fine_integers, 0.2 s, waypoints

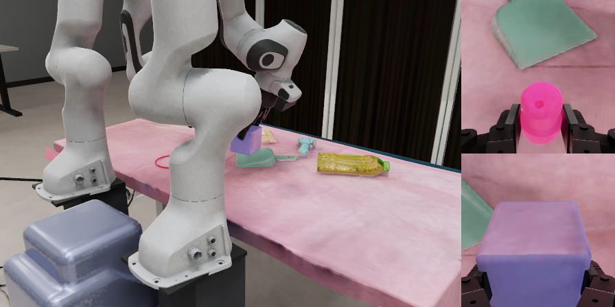R 351 -48 142, -10 41 -91, -96 -27 -1, 57. L 418 226 79, 21 -74 -64, -96 -27 0, 30. Camera -496 -880 517, 64 68 -35, 73 -69 -1
35147,-4847,14239,-22576,17093,4818,5748,41849,22611,7909,19639,-14801,9124,3000

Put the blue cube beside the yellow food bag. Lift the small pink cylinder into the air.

37412,-1151,13818,-22587,17343,4847,1695,39069,21405,8996,19712,-14752,9199,0
